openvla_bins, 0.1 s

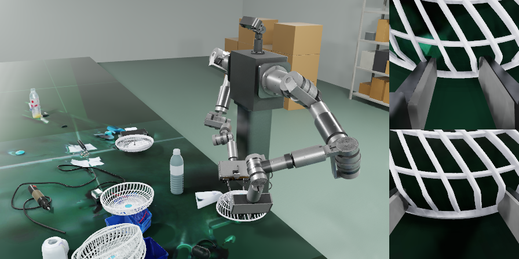R 196 294 1742, 5 85 -53, -100 2 -6, 61. L 210 354 1534, -4 61 80, 100 -2 6, 27. Camera 901, 0 -94 -34

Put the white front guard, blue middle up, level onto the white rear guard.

128 124 128 128 128 128 192 128 124 128 128 128 128 82
